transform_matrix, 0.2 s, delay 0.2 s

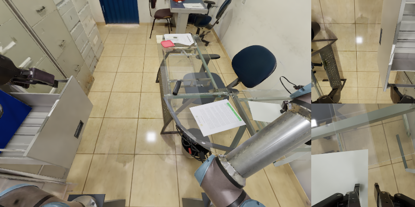R 513 -876 22, 0 1 -100, -25 -97 -1, 28. L 370 358 430, 47 -1 -88, 1 100 -1, 88. Camera 75 -4 732, 58 -1 -81, -1 -100 1
right matrix: 0.968 -0.251 0.004 0.513 -0.251 -0.968 0.009 -0.876 0.002 -0.009 -1.000 0.022; gripper: 0.028
left matrix: -0.884 0.010 0.468 0.370 0.004 1.000 -0.014 0.358 -0.468 -0.011 -0.884 0.430; gripper: 0.088

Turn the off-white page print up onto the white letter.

right matrix: 0.968 -0.250 0.004 0.514 -0.250 -0.968 0.009 -0.875 0.002 -0.009 -1.000 0.016; gripper: 0.029
